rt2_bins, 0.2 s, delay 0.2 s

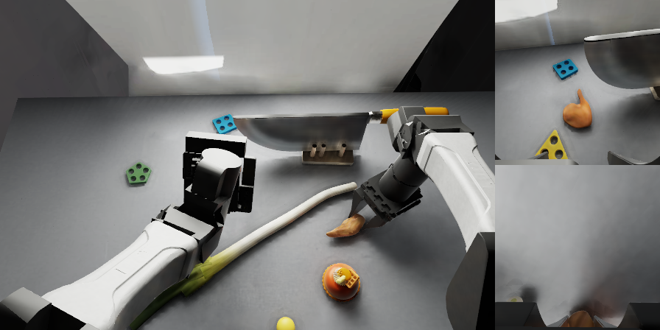R 429 -167 16, -10 14 -99, -83 -56 0, 28. L 469 94 56, 80 -6 -60, -7 -100 0, 71. Camera 142 32 736, 49 2 -87, 5 -100 0

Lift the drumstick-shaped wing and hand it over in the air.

0 128 128 136 128 128 128 108 142 127 123 128 128 128 11
